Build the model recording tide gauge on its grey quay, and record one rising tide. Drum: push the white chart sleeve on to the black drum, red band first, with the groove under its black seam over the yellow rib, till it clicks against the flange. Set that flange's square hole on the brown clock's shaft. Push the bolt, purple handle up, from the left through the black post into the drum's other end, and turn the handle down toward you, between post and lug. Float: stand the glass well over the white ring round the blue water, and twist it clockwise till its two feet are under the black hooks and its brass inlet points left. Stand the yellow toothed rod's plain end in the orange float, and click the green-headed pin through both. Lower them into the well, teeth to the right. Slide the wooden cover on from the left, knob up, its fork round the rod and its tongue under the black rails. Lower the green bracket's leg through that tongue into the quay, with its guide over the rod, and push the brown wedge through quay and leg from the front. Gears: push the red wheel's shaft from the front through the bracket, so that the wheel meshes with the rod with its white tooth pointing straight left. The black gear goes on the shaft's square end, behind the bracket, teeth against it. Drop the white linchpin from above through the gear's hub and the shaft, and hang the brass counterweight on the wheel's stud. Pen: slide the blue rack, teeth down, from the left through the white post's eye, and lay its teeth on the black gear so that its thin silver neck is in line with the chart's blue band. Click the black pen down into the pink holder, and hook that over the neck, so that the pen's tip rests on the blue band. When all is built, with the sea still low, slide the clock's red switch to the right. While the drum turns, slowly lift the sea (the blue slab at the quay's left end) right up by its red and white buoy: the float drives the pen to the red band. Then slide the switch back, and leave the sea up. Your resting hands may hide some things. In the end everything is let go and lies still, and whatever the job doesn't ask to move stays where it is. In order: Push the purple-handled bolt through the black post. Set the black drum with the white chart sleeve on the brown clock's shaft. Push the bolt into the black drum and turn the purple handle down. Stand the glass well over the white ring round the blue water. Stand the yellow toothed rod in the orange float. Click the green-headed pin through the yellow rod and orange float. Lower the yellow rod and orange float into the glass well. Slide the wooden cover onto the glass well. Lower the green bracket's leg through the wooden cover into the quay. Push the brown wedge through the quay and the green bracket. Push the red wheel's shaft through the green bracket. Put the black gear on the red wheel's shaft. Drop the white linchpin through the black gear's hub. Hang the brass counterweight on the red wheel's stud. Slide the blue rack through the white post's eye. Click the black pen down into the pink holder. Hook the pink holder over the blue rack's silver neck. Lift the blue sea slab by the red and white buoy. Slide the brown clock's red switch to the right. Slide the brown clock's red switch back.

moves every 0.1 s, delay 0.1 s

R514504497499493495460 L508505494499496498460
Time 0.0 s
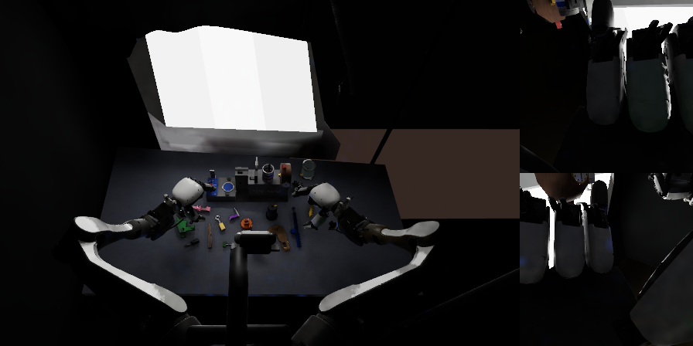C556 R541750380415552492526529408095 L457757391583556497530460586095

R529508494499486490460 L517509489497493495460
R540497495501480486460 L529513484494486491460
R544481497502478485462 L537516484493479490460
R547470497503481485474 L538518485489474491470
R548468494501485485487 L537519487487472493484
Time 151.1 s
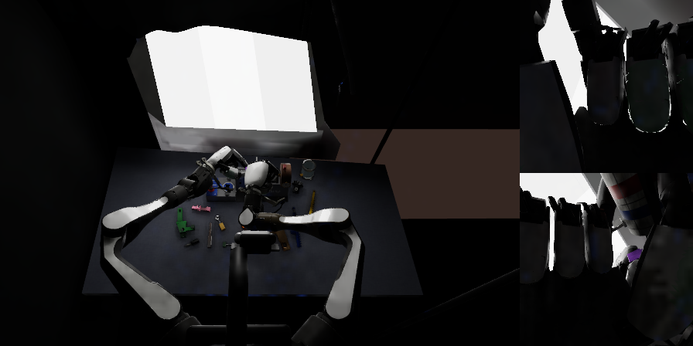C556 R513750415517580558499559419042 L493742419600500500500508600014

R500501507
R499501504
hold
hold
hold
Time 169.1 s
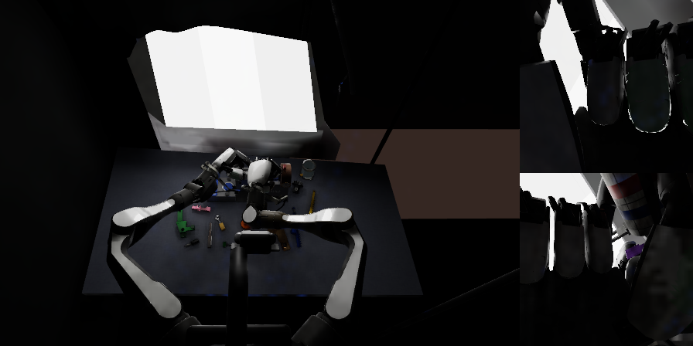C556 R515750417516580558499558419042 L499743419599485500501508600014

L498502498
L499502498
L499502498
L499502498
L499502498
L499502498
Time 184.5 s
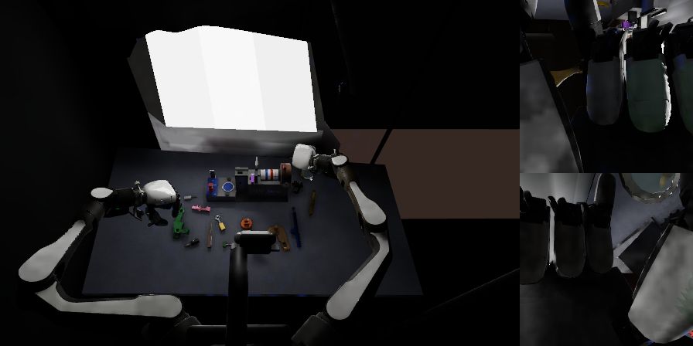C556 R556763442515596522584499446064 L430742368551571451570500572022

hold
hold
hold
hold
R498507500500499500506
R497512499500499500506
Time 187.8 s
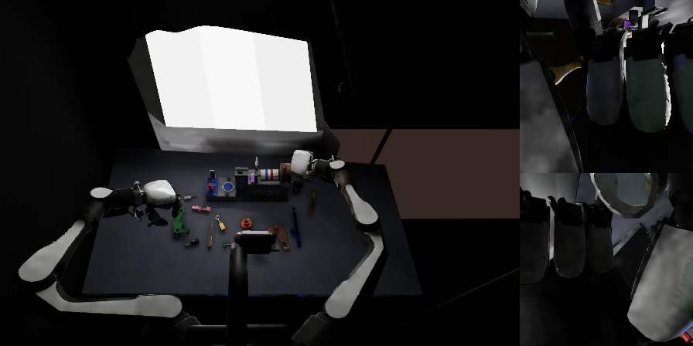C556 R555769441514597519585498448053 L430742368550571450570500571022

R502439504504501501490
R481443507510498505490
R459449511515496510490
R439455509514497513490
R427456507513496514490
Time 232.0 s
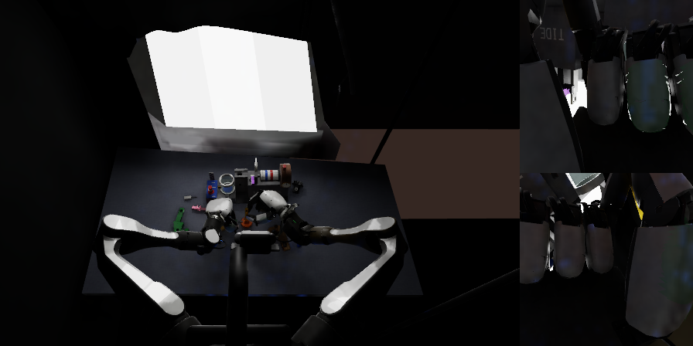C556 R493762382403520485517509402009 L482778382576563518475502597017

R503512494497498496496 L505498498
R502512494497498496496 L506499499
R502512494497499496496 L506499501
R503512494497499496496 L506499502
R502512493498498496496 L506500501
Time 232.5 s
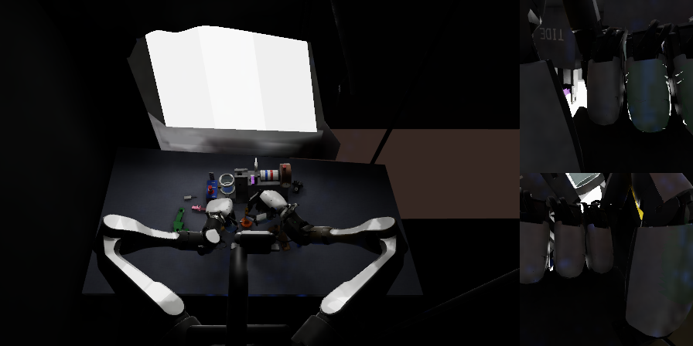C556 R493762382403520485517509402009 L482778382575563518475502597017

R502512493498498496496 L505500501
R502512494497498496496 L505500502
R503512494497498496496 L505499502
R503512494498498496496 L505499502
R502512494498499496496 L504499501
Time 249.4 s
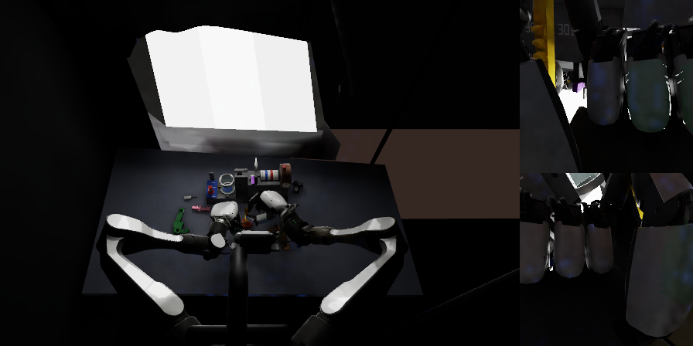C556 R493762382403520486516509402009 L487776377576563518475502597024

R502512494498498496496 L499493499
R502512494497498497496 L492495500
R503512494497499497496 L485498502
R502511494498499496496 L486500502
R502511494498499496496 L488505504499500501473
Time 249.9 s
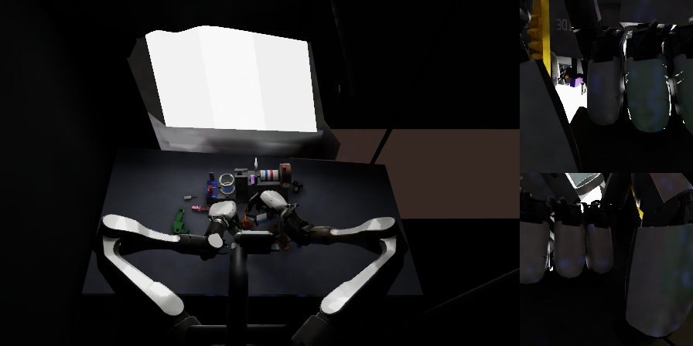C556 R493762382403520485517509402009 L485774377576563518475502597024

R502512494497498496496 L493507506499501500473
R502512494497498496496 L493508507500500500485
R502511494498498496496 L493507507
R502512494498498496496 L494507505
R502512494497498496496 L496506504
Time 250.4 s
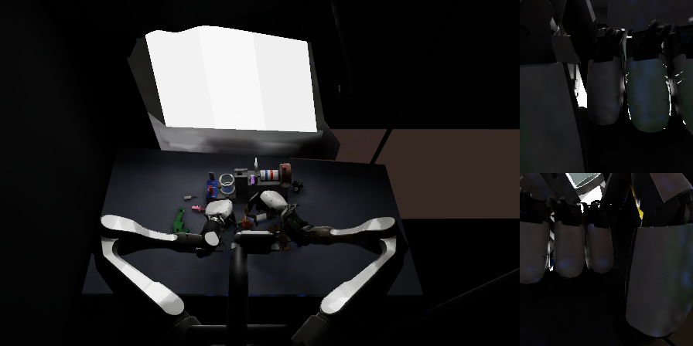C556 R493762382403520485517509402009 L482777380576562518475502597000

R502512494497499496496 L498506504
R502512494497499496496 L500506505
R502511494498498496496 L501505503
R502512494498498496496 L501503500
R502512494498498496496
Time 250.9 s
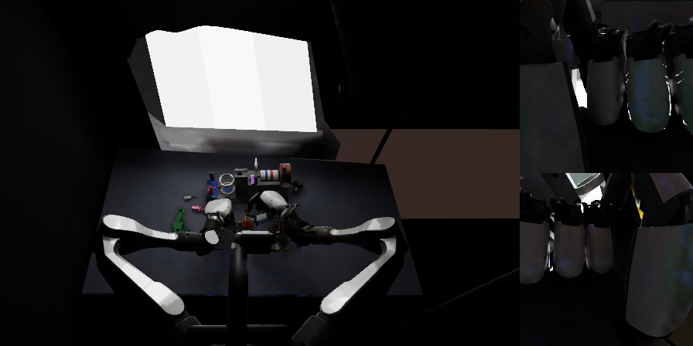C556 R493762382403520485517509402009 L481779382576563519474502597000

R502512494497499496496
R502512494497499496496
R502511494498498496496
R502511494498498496496
R502512494498498496496
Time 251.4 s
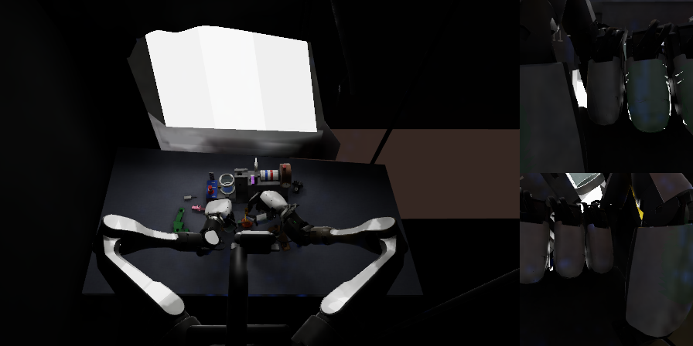C556 R493762382403520485517509402009 L481779381576563518475502597000

R502512494498498496496
R502511495497499496496
R502512494497499496496
R502512494498498496496
R502511494498498496496 L501500500500500500530
R502511494498498496496 L501500499500500501530
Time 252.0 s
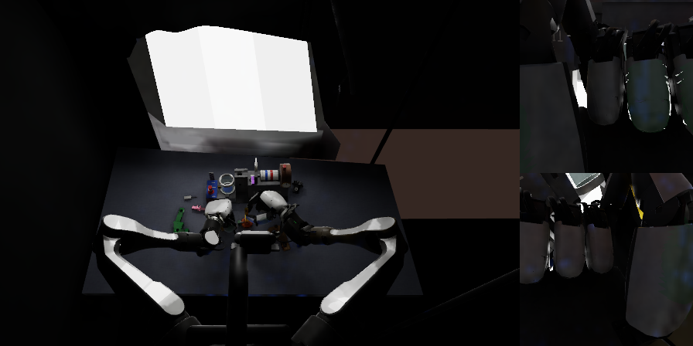C556 R493762382403520485517509402009 L481779381576563518475502597001

R502512494497498496496 L505499500500500500524
R502512494497498496496 L510498502500500500514
R502511494497499496496 L514498502500500500509
R502511494498499496496 L515498502500500499507
R502512494498498496496 L511499500500500499506
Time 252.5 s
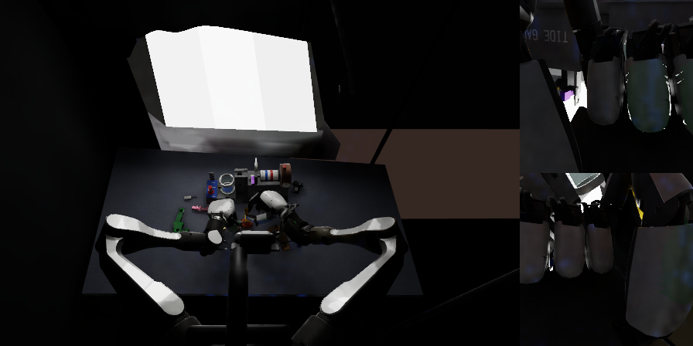C556 R493762382403520485517509402009 L484779382575563518475502597022

R502512494498498496496 L506500497500500500505
R502511494497498496496 L502501495
R502512494497498496496 L501501495
R502512494497498496496 L501500495
R502511494498499496496 L499500496
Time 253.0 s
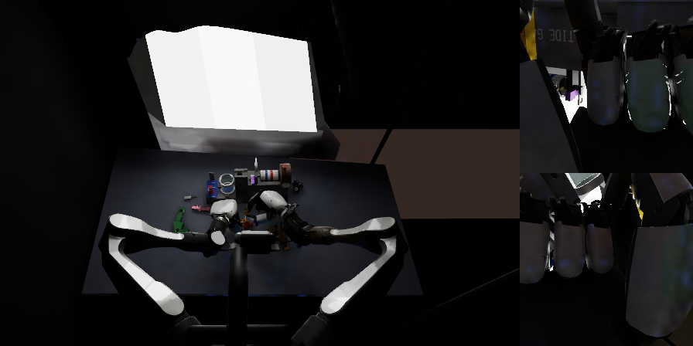C556 R493762382403520485517509402009 L486779381575563519474502597024

R502511494498499496496 L499498496
R502512494497498496496 L499496497
R502512494497498497496 L500496496
R502511494498498497496 L501496495
R502511494498498496496 L501497496
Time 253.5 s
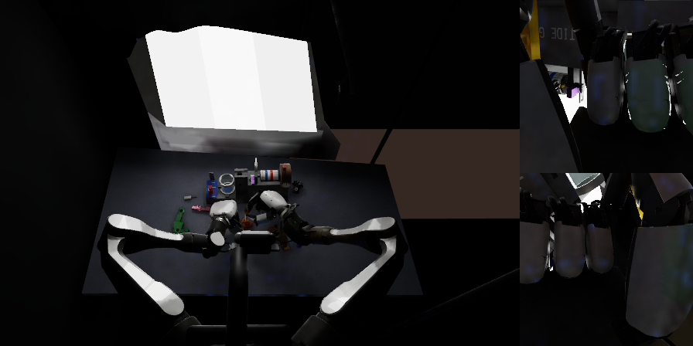C556 R493762382403520485517509402009 L486778380575563519474502597024

R502512494498499496496 L501499497
R502512494497499496496
R502511494497499496496
R502511494498498496496
R502511494498498496496
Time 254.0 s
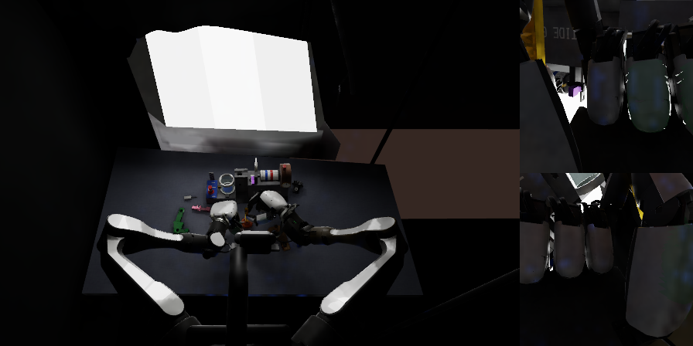C556 R493762382403520485516508402009 L486778379575563518475502597024

R502512494498498496496
R502512494498498496496
R502511494497499496496 L504500499
R502512494497499497496 L506501499
R502512494498498496496 L506501500
R502511494498498496496 L504501499
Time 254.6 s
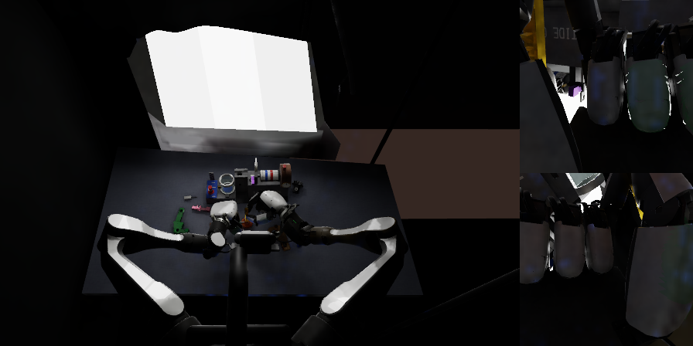C556 R493762382403520485517509402009 L486777379575563519474502597024

R502511494497498496496 L503503498
R502512494497498496496 L502504498
R502512494498498496496 L502504497
R502511494498499496496 L502504496
R502511494497499497496 L502505496
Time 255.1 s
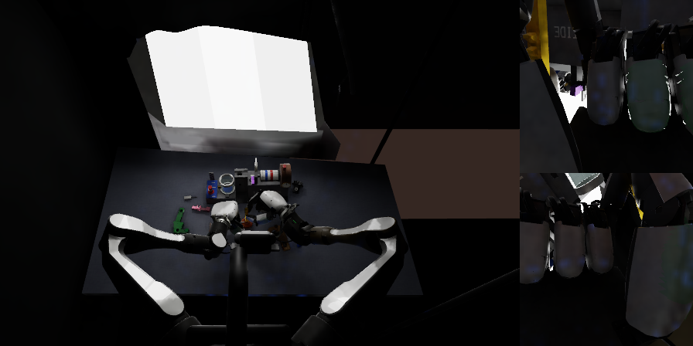C556 R493762382403520485517509402009 L487778379575563520474501597024

R502511494497498497496 L500500500500500500500
R502511494498498496496
R502512494498499496496
R502512494498499496496
R502511494498498496496 L500500499
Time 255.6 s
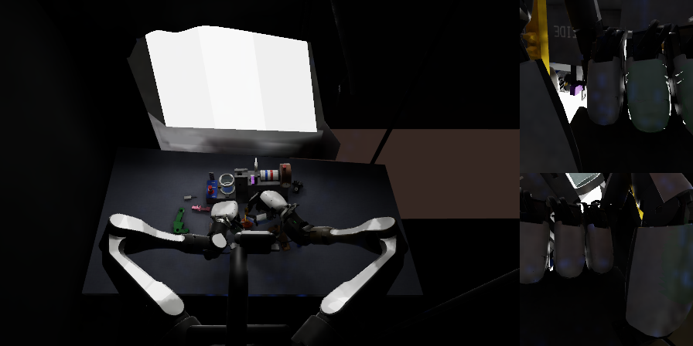C556 R493762382403520485517509402009 L487778379575563520474500596024

R502511494498498496496 L499499499499501500500
R502512494497498496496 L498500498
R502512494497499496496 L498500496
R502511494498499496496 L499500496
R502511494498498496496 L499501495
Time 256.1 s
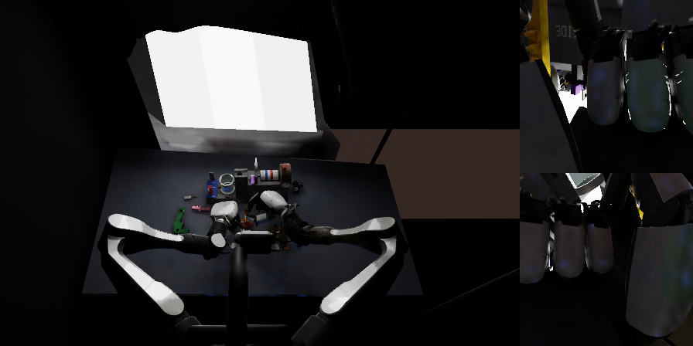C556 R493762382403520485517509402009 L486777379575563519475501597024

R502511494498498497496 L499501496
R502512494497498496496 L499502497
R502512495497499496496 L500498498
R502511494498498496496 L500494498
R502511494498498496496 L493495499
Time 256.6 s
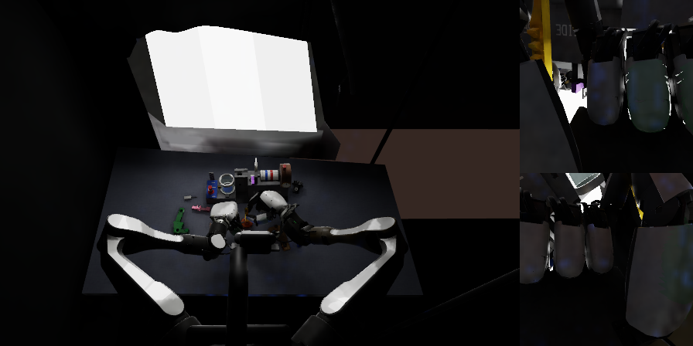C556 R493762382403520485517509402009 L486776378575563519475501597024

R502512494497498496496 L485498501
R502512494497499496496 L487499501
R502511494498499496496 L486502506500499501473
R502511494498498496496 L488504510501499501473
R502512494498498496496 L489505511501499501485
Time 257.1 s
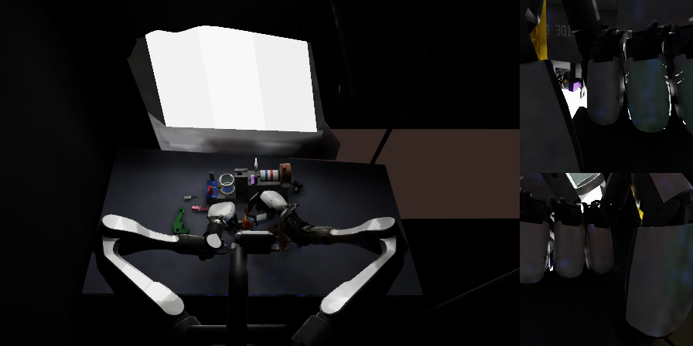C556 R493762382403520485517509402009 L484776377576562516476504597009

R502512494497498496496 L489504510
R502511494497498497496 L491503509
R502511494497498496496 L493501507
R502512494498499496496 L497502506
R502512494498499496496 L500504505
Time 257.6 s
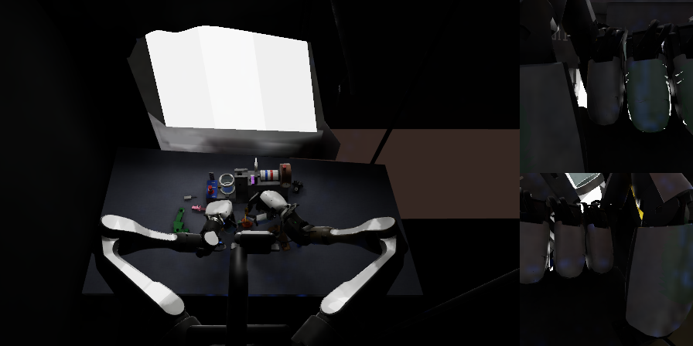C556 R493762382403520485517509402009 L481778380576563517476503597000

R502511494498498496496 L502505505
R502511494497498496496 L502504504
R502511494497499496496 L502502502
R502512494497499496496
R502512494498498496496 L498500502
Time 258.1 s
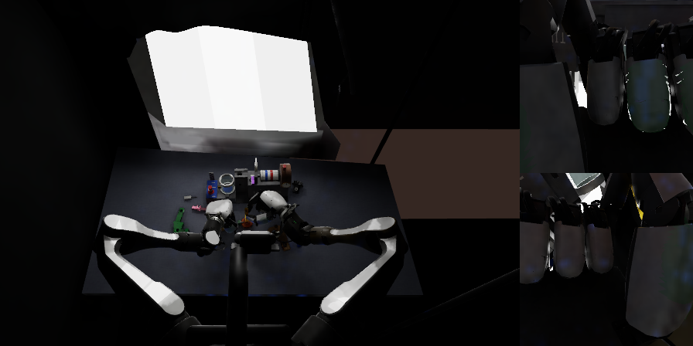C556 R493762382403520485516509402009 L482779381576563518475503597000

R502511494498498496496 L498500502
R502511494498498497496 L498500502
R502511494498498497496 L498500502
R502511495497499496496 L499500502
R502512494497499496496
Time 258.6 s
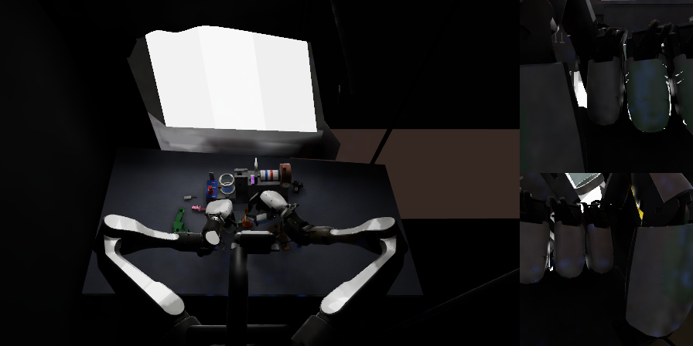C556 R493762382403520485517509402009 L481779381575563518475502597000

R502512494498498496496
R502511494498498496496
R502511494498499496496
R502511494497499496496 L500500500500501500530
R502511494497498497496 L500500501500500500530
